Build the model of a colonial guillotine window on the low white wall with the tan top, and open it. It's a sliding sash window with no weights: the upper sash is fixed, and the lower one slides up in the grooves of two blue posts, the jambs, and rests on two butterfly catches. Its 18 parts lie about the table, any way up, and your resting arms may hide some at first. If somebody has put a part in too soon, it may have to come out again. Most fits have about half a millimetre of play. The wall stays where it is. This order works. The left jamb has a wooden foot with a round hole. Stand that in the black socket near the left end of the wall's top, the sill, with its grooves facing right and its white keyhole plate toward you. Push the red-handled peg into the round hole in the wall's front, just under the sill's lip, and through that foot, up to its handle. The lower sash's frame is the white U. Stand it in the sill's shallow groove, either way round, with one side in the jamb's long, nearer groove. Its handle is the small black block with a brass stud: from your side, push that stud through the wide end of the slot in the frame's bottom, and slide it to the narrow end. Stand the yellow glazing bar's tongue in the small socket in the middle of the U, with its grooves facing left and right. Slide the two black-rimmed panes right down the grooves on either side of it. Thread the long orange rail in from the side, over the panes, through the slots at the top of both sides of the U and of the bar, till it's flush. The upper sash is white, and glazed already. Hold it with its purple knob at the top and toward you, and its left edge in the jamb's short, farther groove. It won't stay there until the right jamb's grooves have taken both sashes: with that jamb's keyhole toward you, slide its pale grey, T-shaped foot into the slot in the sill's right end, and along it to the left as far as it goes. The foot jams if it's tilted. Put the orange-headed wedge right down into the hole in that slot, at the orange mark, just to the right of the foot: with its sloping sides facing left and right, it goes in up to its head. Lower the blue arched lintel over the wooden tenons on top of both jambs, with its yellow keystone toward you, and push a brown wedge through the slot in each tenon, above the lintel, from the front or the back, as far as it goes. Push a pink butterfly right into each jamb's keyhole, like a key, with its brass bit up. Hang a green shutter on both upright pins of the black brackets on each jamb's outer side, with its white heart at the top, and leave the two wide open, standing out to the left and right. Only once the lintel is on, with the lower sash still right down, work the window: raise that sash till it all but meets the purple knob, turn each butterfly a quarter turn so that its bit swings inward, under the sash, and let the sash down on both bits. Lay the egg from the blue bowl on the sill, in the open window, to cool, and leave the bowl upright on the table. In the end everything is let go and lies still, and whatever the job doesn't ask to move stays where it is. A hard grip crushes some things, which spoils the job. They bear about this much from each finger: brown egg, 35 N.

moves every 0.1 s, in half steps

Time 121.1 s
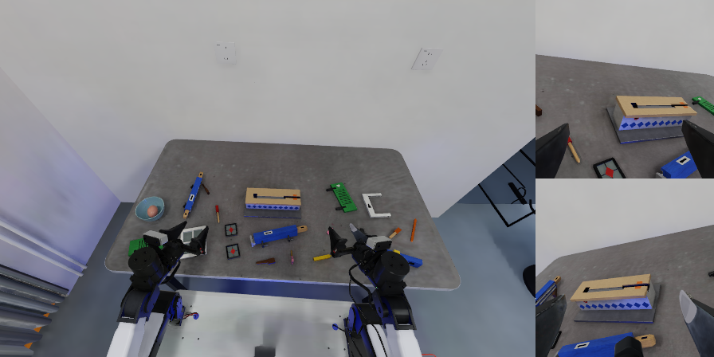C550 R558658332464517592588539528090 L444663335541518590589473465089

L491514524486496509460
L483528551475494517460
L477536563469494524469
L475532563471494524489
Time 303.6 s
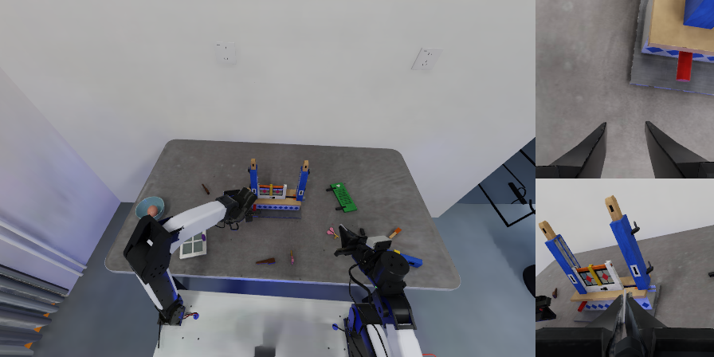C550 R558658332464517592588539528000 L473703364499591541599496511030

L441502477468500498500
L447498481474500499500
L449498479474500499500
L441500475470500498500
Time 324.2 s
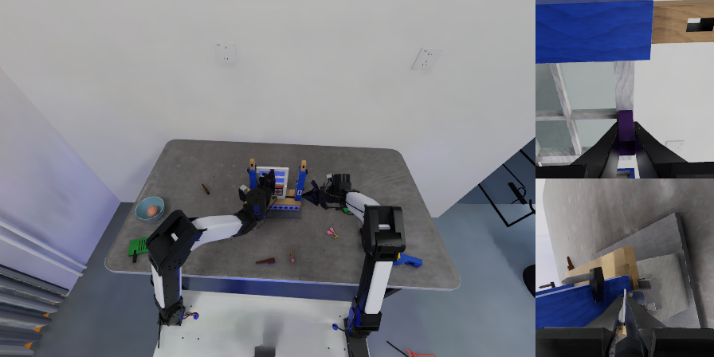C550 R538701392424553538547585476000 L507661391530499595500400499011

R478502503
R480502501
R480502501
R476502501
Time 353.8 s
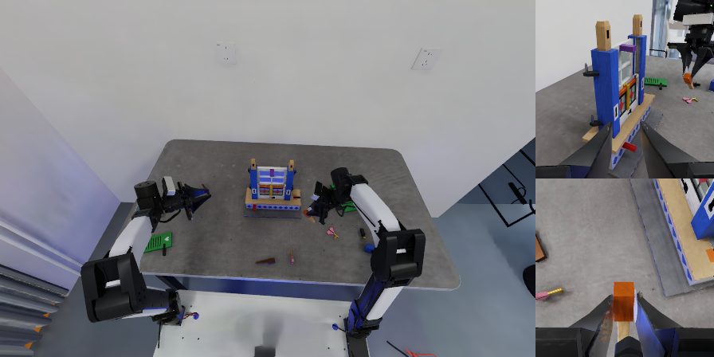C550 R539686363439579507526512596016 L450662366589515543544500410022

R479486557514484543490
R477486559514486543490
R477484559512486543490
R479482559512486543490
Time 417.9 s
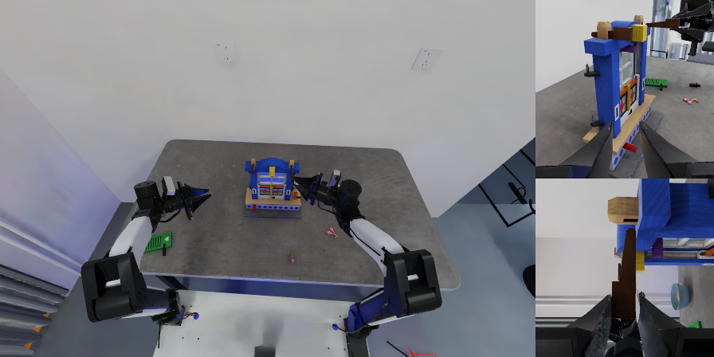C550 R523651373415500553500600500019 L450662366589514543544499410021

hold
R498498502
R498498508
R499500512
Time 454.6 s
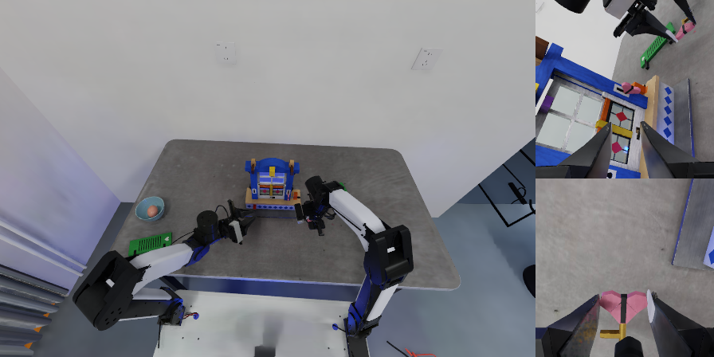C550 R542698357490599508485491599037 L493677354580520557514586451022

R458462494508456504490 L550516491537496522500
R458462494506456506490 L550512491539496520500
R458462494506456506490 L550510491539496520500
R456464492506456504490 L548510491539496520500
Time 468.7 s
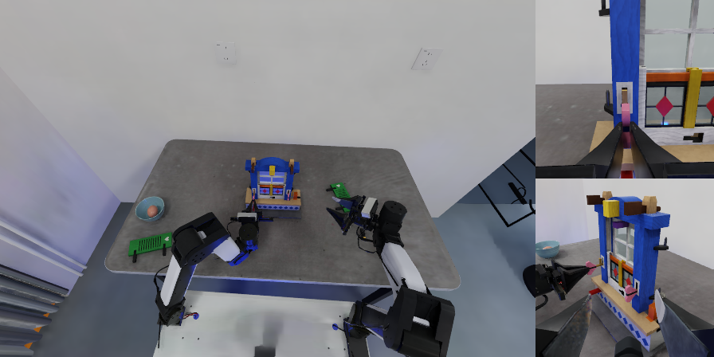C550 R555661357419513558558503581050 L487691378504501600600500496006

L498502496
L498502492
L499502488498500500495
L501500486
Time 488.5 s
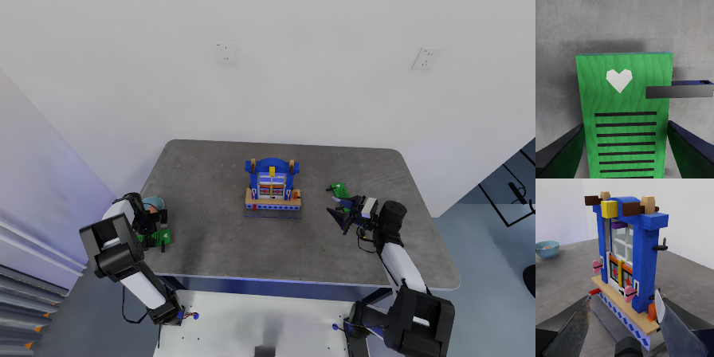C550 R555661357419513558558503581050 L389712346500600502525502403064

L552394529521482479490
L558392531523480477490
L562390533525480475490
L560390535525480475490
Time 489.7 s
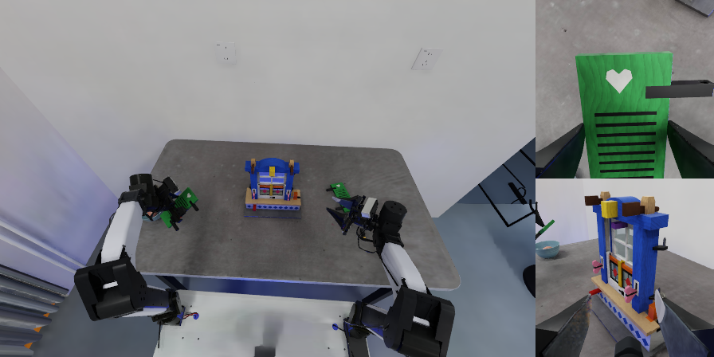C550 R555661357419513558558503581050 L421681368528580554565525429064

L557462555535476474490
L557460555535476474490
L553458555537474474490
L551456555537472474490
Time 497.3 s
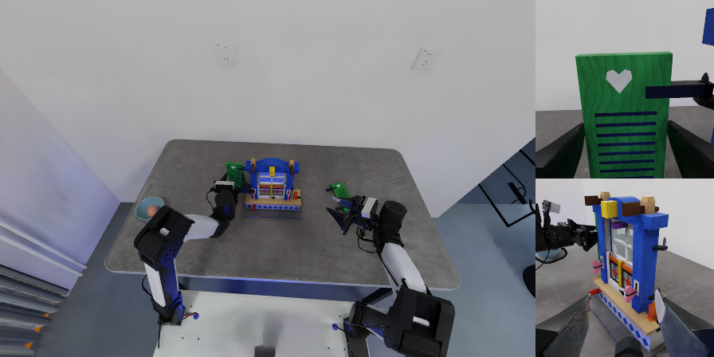C550 R555661357419513558558503581050 L468674400507501600600501493069

L500500500500500500511
hold
hold
hold
R515518519490508493533 L497502484
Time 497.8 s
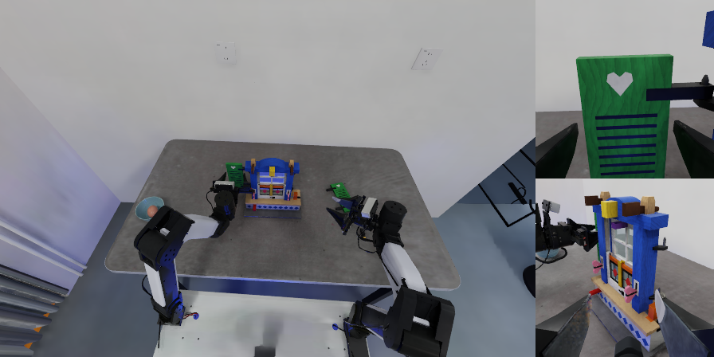C550 R555661357419513558558503581050 L468674400507501600600501493075

R530536540479514485533 L494502468498504502500
R526534533483514487519 L499496476
R528542531481514485500 L493488476500518500500
R532544538477514483500 L486484469498532502500
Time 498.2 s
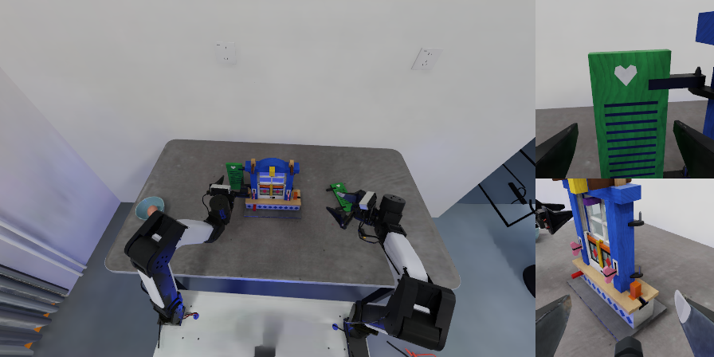C550 R560667364426527562566508575082 L465673394513502599599501487075

R525536527481510487500 L491488476498524502500
R525540525479512485500 L495492476496526502500
R532544536477514481500 L490494468494534504500
R523536527481512487500 L491492478498526502500
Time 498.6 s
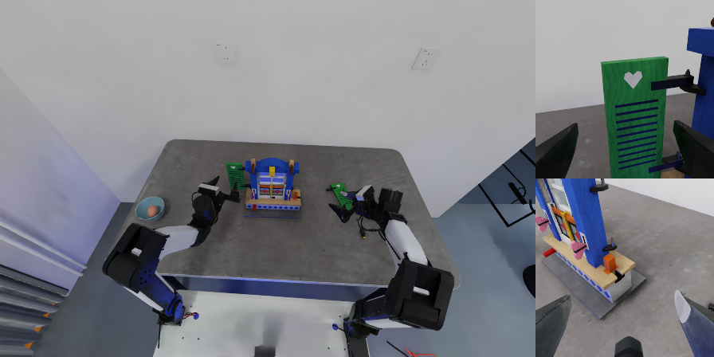C550 R566675370435543563573511568082 L462671389530504595595502470075

R525540527479512487500 L497494474498528502500
R530542538477514483500 L490494468496534504500
R525536527481510487500 L493490476498526504500
R525538527479510485500 L497494474496528504500
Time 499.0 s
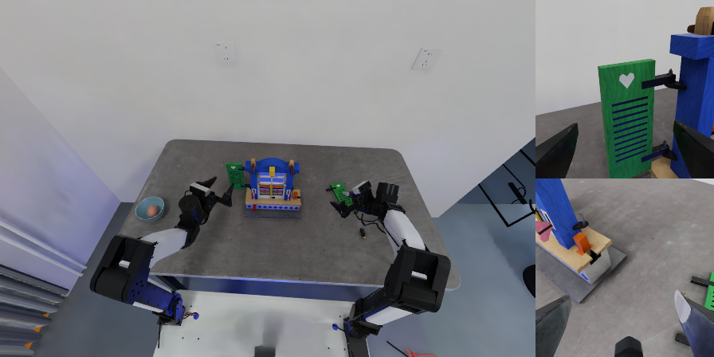C550 R571681376444556561579513560082 L460669385545506589589502455075

R532544536475514483500 L490494466494534506500
R525536527481512487500 L493494474496526504500
R525538525479512487500 L494496470496528504500
R532542536475514483500 L488492467496534504500
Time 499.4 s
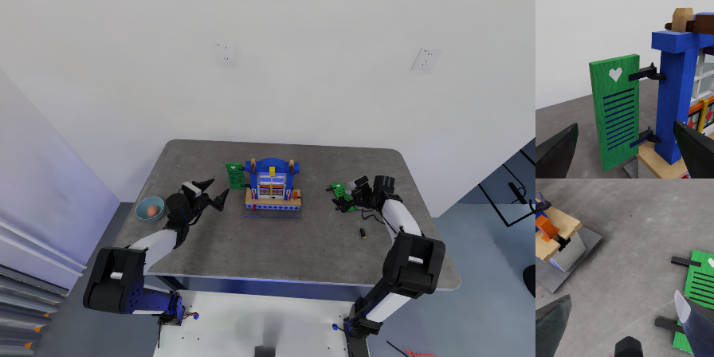C550 R576688383455568557584512553082 L456668380559510580580501440075

R525536527481512487500 L493490474498526504500
R525540523479514487500 L496492470498530504500
R532542536475516485500 L488490465496534506500
R523536525479512489500 L493490472498526504500
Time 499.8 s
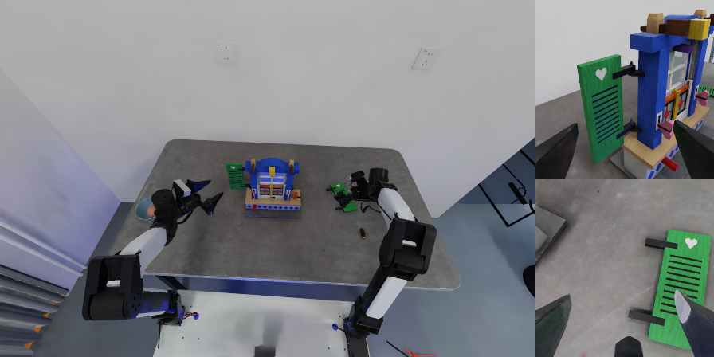C550 R582695389466579551589510544082 L454666375572512568568501427075

R525540523477514487500 L494494470496528504500
R532542534473516485500 L486494467496534504500
R525538525479512487500 L491494472496526504500
R523536515479512489500 L494492468498526500500
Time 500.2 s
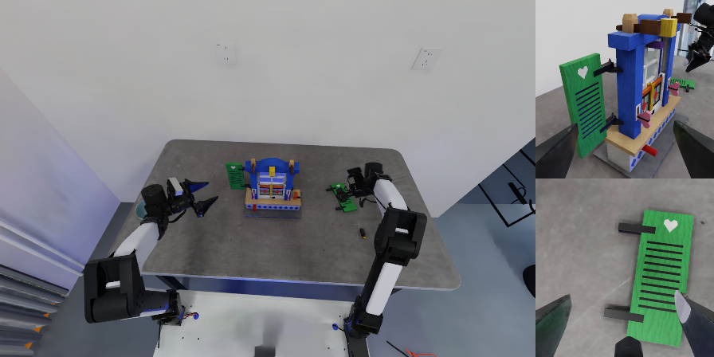C550 R586700394476587543593508537082 L451665371581515556557500418075

R523532523481512489500 L490486468500526500500
R523536525479512489500 L488484469500526500500
R515530509484508493500 L497492476498518500500
R510524505488508495500 L501498486500510498500
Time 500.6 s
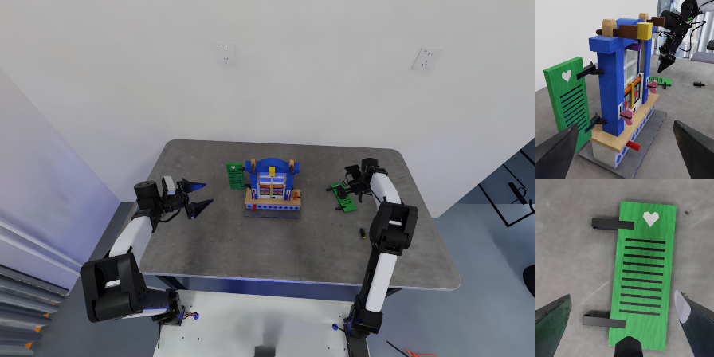C550 R590705399484592535595505530082 L449662367588515545546499411075

R511522509488508495500 L502498494
R513522509488506493500 L502496498
R510522503490506495500 L502498498
R508520504490506497500 L502498496
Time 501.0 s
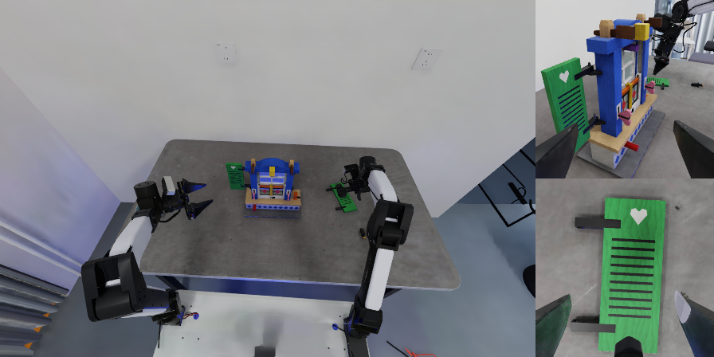C550 R593708401490595530596502526082 L449662366589515544545499410075

R506518506492504496500 L502498498
R506520504492504496500
R506518506492504494500
R504514502492504496500
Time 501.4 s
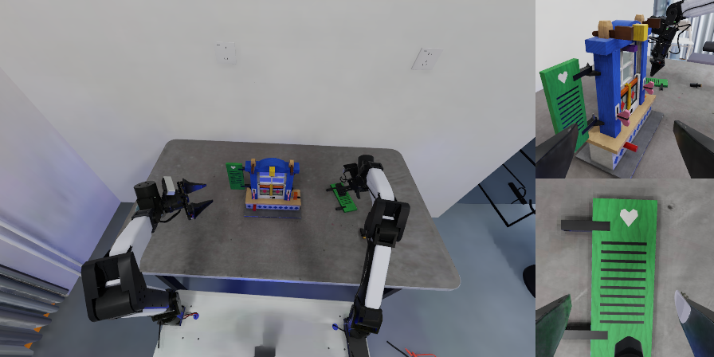C550 R594710403493596527597500524082 L449662366589514544544499410075

R500512498494502498500
R500510496
R500510496
R500508498
R500508498
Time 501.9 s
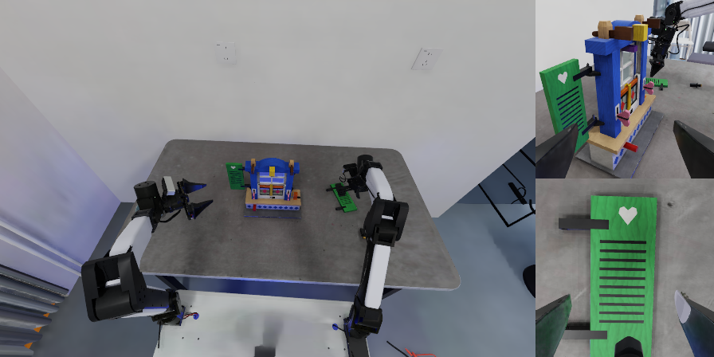C550 R594710403494596526597500524082 L449662366589514544544499410075

R500506498
R500504498
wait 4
R498516504
R496528508
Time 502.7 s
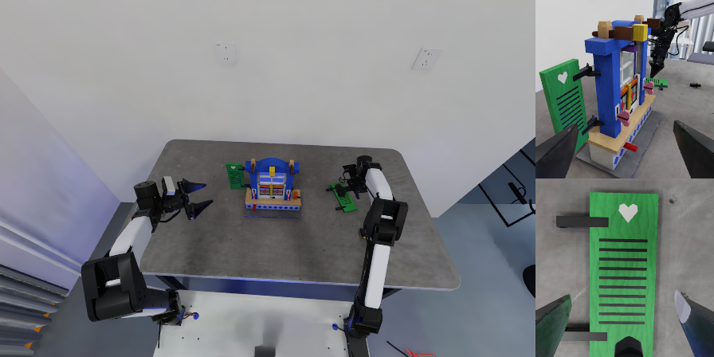C550 R594712403494597525597500523082 L449662366589514544544499410075

R496524508
R498518508
R501516510
R500518508
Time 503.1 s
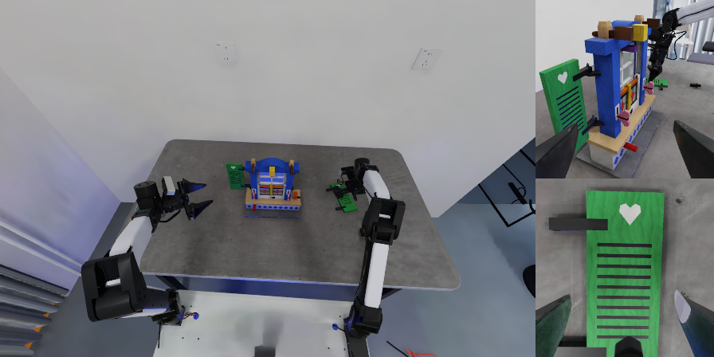C550 R594717404494597525597500523082 L449662366589514544544499410075

R498516506
R498508504
R498510504
R500512506
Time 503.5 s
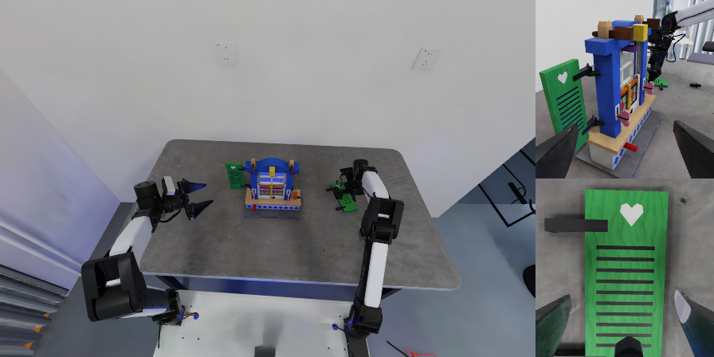C550 R593719404494597525597500524082 L449662366589514544544499410075

R500514506
R500508504
R500502504
R500500502502500500460
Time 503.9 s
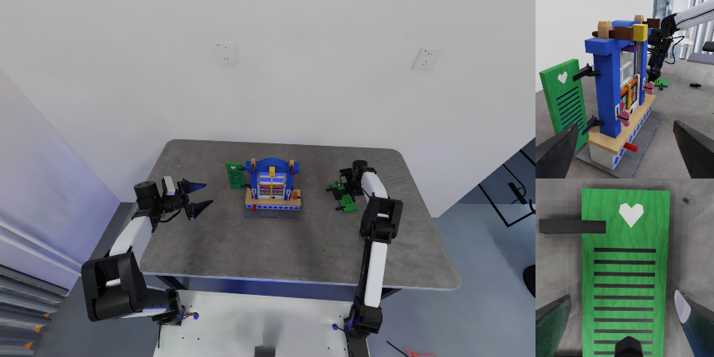C550 R594720405494597525597500523075 L449662366589514544544499410075

R500500502500500500460
R500498502500500500460
R500496502500500500460
R500498502502500500460
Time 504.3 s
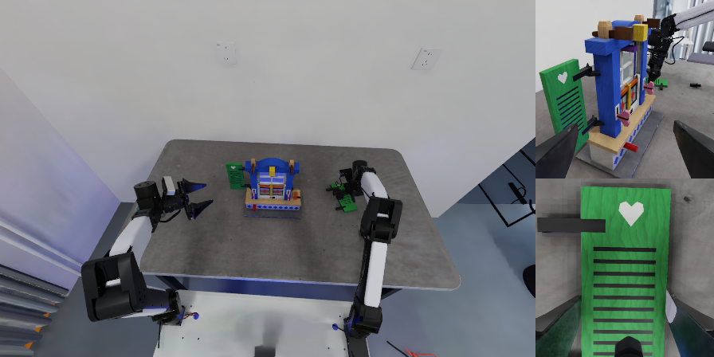C550 R594721405494597525597500523064 L449662366589514544544499410075

R500498502502500500460
hold
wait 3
R500476500
R500456500
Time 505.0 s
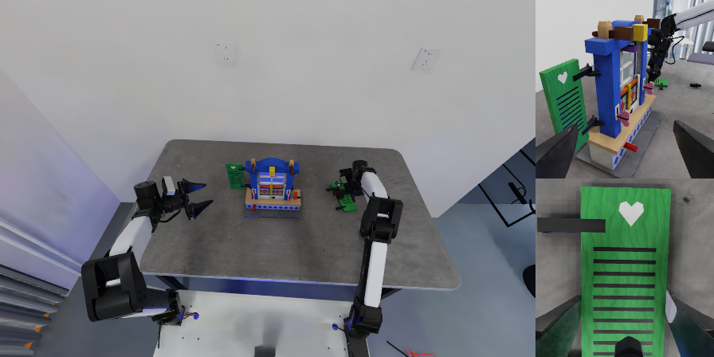C550 R594719405494597525597500523064 L449662366589514544544499410075

R491452486500486500490
R485464473498472500490
R480482463498460500490
R478492461498456500490
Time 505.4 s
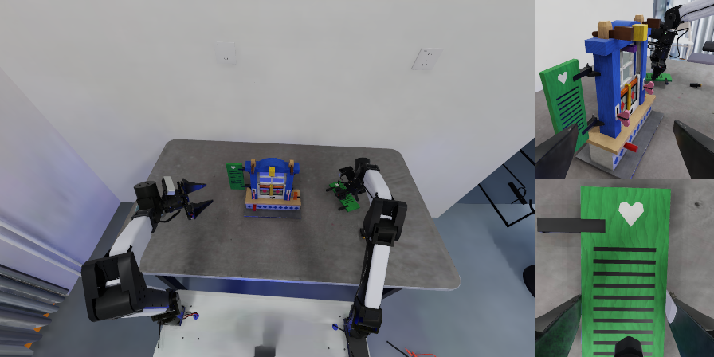C550 R591714400490597523592500538064 L449662366589514544544499410075

R478492463500454500490
R478490465500454502490
R476490465500454502490
R476492461500454502490
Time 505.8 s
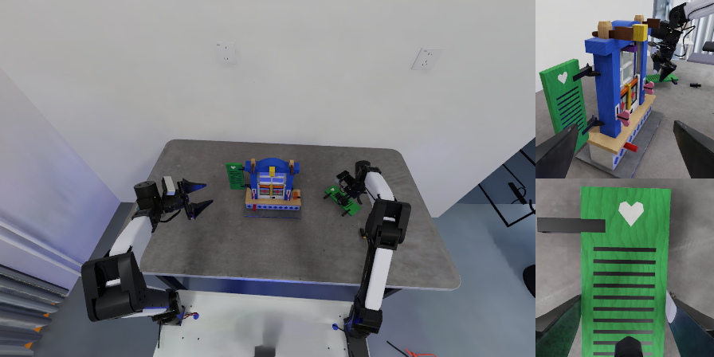C550 R588712394484597520579500562064 L449662366589514544544499410075

R476492461500454500490
R474494461500454502490
R476508465500458502490
R480518471500464502490
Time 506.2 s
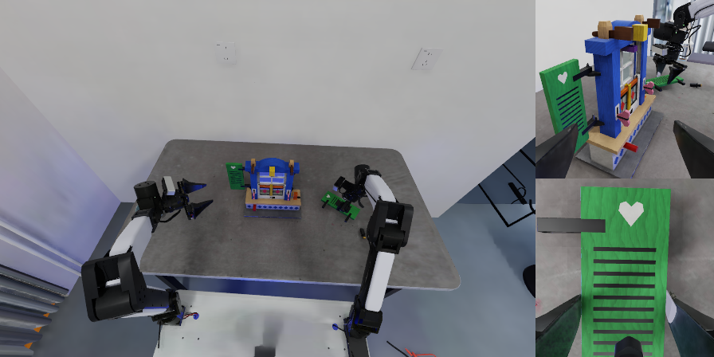C550 R584713387480597515561500580064 L449662366589514544544499410075

R485516481500476502490
R490514493500486504490
R492512498502494504490
R494510498
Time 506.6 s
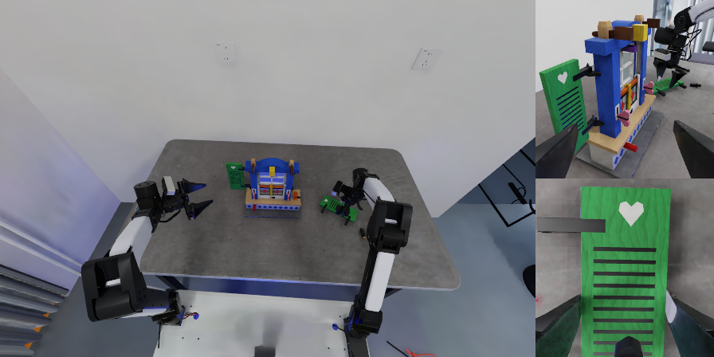C550 R583717386479597514555500584064 L449662366589514544544499410075

R496512496
R496512498
R494514498
R496516498
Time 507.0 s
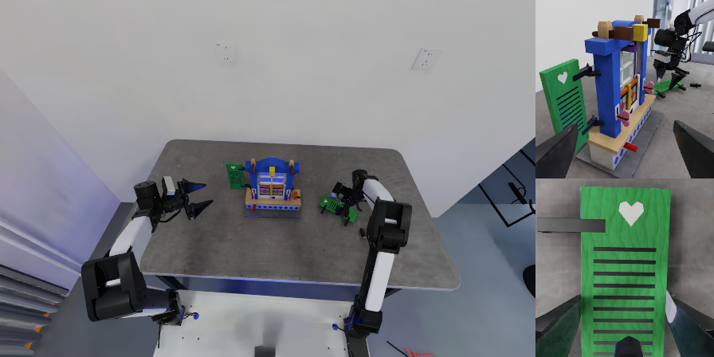C550 R583719386480597515554499584064 L449662366589514544544499410075

R494518496
R494512496
R494506496
R494504496
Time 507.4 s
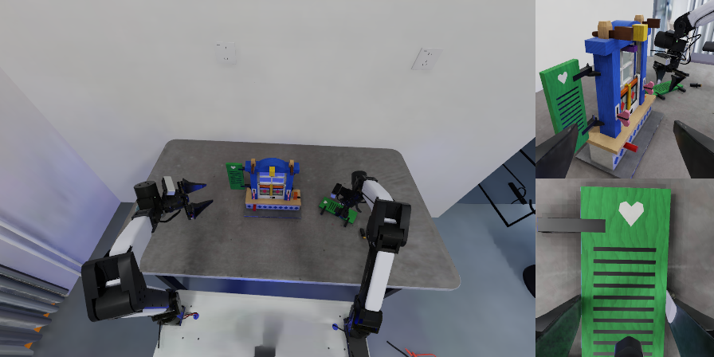C550 R583720386479597515554499584064 L449662366589514544544499410075

R496504496
R496502496
hold
hold
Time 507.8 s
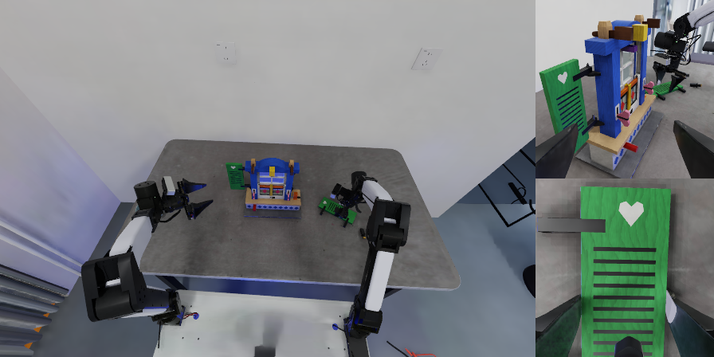C550 R583721386478597514554500584064 L449662366589514544544499410075

hold
hold
R500500500498500500514
R500500500498500500513
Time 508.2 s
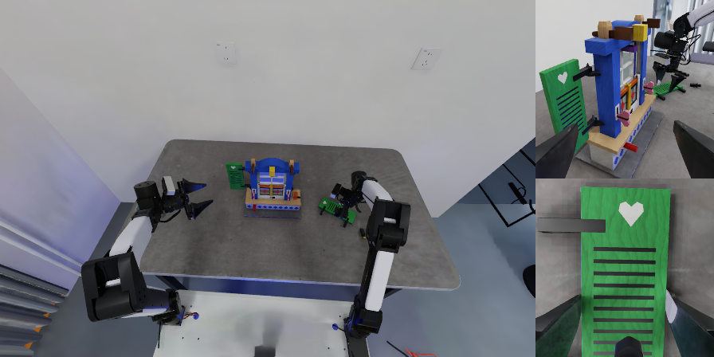C550 R582720386478597514554500584070 L449662366589514544544499410075

R500500500500500500511
hold
hold
hold
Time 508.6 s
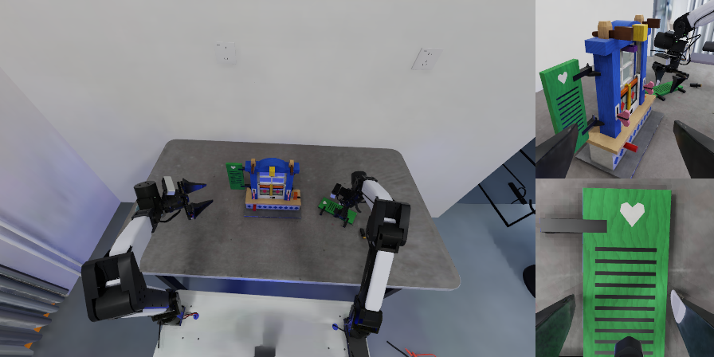C550 R582720386478597513554501584076 L449662366589514544544499410075

R506482498
R508464496
R496460504493500488500
R487468511489500481500
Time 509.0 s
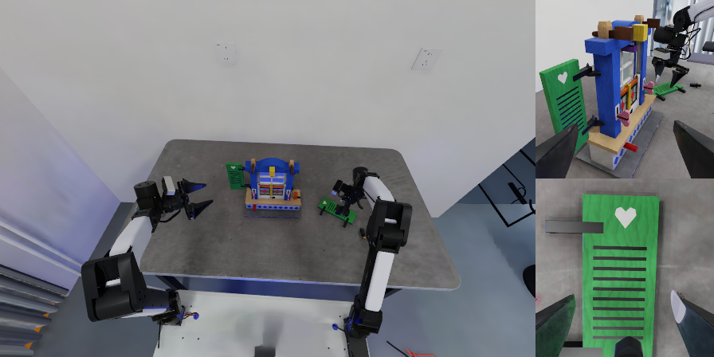C550 R582714387481597513553499585076 L449662366589514544544499410075

R478484507485500479500
R490498497487502487500
R498496496489504489507
R496494502491504488507
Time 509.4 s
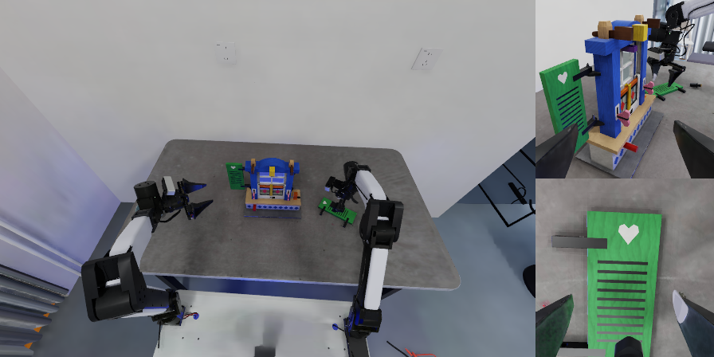C550 R579713389489599506552500585080 L449662366589514544544499410075

R494494502491504486500
R490494501491502486500
R494494500491502486500
R494494500491502486500
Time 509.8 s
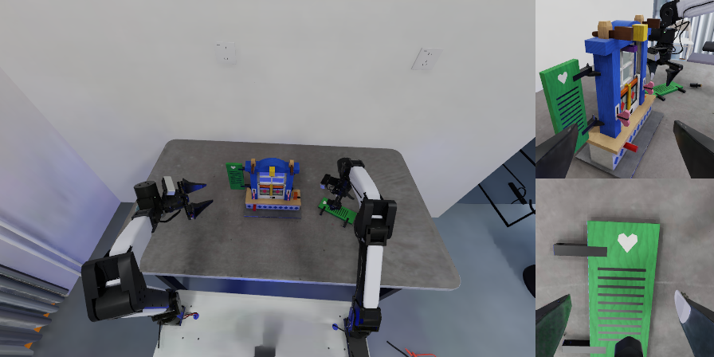C550 R577711390496600502552500585082 L449662366589514544544499410075

R498498498493502490500
R500500496496502494500
R504502498
R504502498
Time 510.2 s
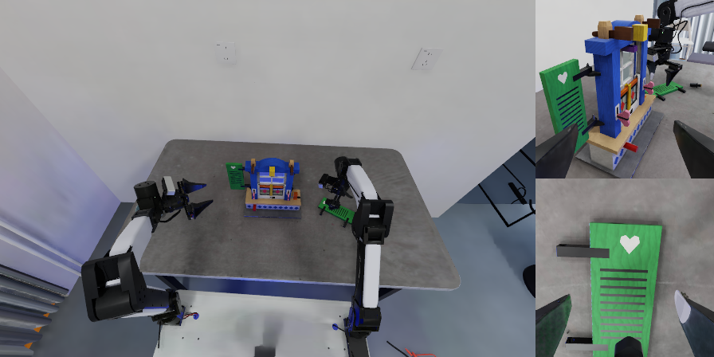C550 R577711390499600500552500585082 L449662366589514544544499410075

R504502498
R504502498
hold
hold
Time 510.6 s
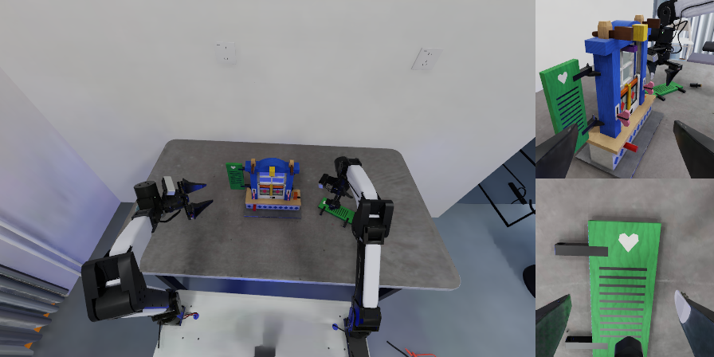C550 R577711390500600500553500585082 L449662366589514544544499410075

hold
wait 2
R498514500
R498526502500502500500
R498522504
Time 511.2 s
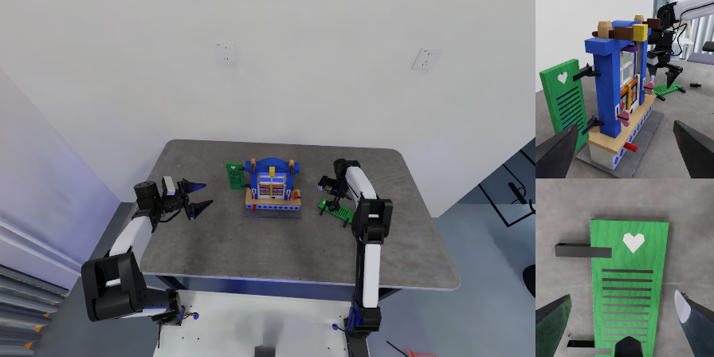C550 R577714389500600499553501585082 L449662366589514544544499410075

R500520506
R500518506
R500518506
R500516506
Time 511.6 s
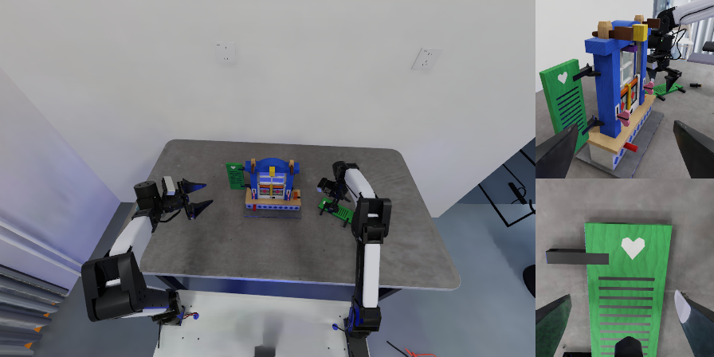C550 R577717389500600499554501584082 L449662366589514544544499410075

R500510506
R500510504
R500512504
R500512504
